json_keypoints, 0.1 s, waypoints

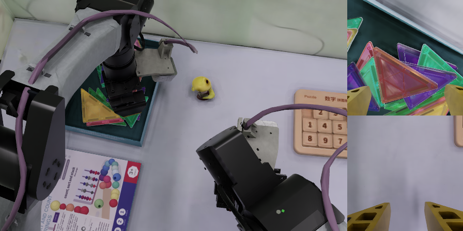R 218 -97 137, 42 -1 -91, 1 -100 1, 33. L 393 132 38, -3 0 -100, -92 -38 2, 73. Camera 56 -2 817, 35 4 -94, 11 -99 0
{"right": {"points": [168.4, -95.9, 245.8, 218.2, -69.9, 136.4, 218.5, -123.4, 136.9]}, "left": {"points": [396.2, 131.7, 158.3, 350.2, 113.9, 39.4, 436.2, 149.8, 37.3]}}

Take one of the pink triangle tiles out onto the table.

{"right": {"points": [167.8, -95.8, 245.2, 218.1, -69.8, 136.0, 218.4, -123.7, 136.7]}, "left": {"points": [397.1, 130.6, 149.5, 352.8, 112.6, 30.0, 438.9, 149.0, 29.1]}}
